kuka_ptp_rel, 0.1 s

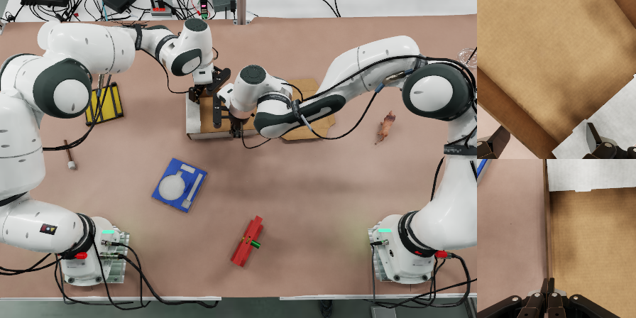R joints 12 52 47 -100 -45 141 -13, 387 47 48, -2 21 -98, 100 4 -1, 4. L joints -14 45 -24 -93 22 129 82, 554 163 36, -8 6 -100, -78 62 10, 89. Camera -91 14 1037, 34 1 -94, 0 -100 -1

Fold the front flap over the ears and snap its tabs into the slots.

R: GRIP(0.0)
L: PTP_REL {A1 0.00, A2 -0.18, A3 0.11, A4 -0.32, A5 -0.05, A6 0.35, A7 -0.55}
